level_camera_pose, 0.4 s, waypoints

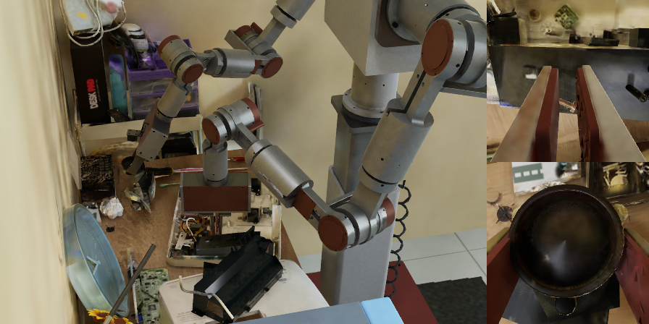R -272 1014 1489, -51 86 -1, 0 1 100, 44. L -61 1054 1282, -1 99 15, 100 1 2, 8. Base. Camera 1158, 0 56 83, 100 0 0
R432754622449586499500501600044 L485763571499599515600501502008 B500500500

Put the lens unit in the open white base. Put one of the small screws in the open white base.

R457753630449586501504501600000 L491772583498598520600501503000
